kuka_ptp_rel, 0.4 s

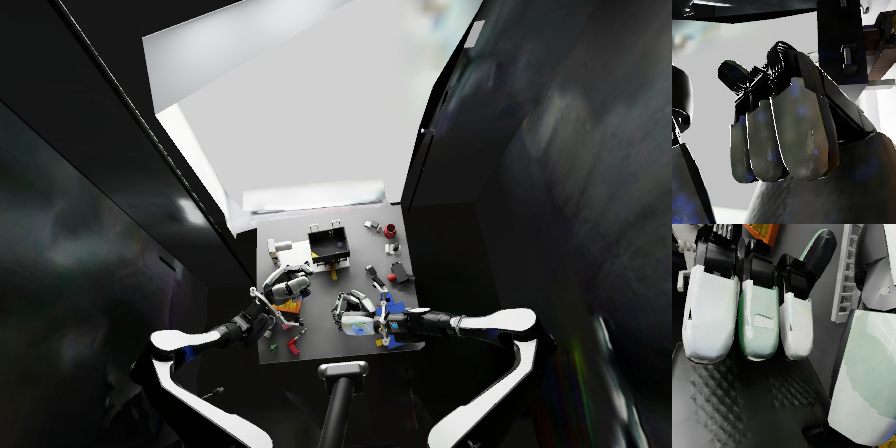R joints -48 -65 54 -49 36 -114, 376 -12 46, 44 17 -88, 31 -95 -2, 18, tips 48 90 68, 52 49 75, 23 78 2, 36 76 -13, 48 75 -28. L joints 57 -68 66 -4 -56 -65, 403 94 176, 32 -50 81, 77 -37 -53, 20, tips 30 -99 64, 34 -56 69, 9 -85 -1, 27 -83 -16, 40 -82 -29. Camera 74 8 1189, 43 0 -90, -4 -100 -2

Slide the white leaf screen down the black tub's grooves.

R: PTP_REL {A1 0.03, A2 0.06, A3 -0.10, A4 -0.04, A5 0.10, A6 -0.16}
R: GRIP(15.5)
L: GRIP(24.0)
